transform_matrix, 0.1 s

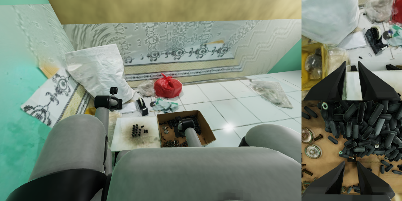R 389 -162 18, 22 3 -97, 12 -99 0, 31. L 515 285 218, 62 2 -79, 2 -100 -1, 30. Base. Camera 65 59 732, 69 -1 -72, -1 -100 0
right matrix: 0.968 0.115 0.223 0.389 0.112 -0.993 0.030 -0.162 0.225 -0.004 -0.974 0.018; gripper: 0.031
left matrix: 0.787 0.018 0.616 0.515 0.008 -1.000 0.019 0.285 0.617 -0.010 -0.787 0.218; gripper: 0.030
base: 0.000 0.000 0.000

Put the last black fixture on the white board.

right matrix: 0.967 0.117 0.228 0.390 0.115 -0.993 0.023 -0.163 0.229 0.005 -0.973 0.019; gripper: 0.000
left matrix: 0.788 0.019 0.616 0.515 0.008 -1.000 0.021 0.285 0.616 -0.011 -0.788 0.218; gripper: 0.029
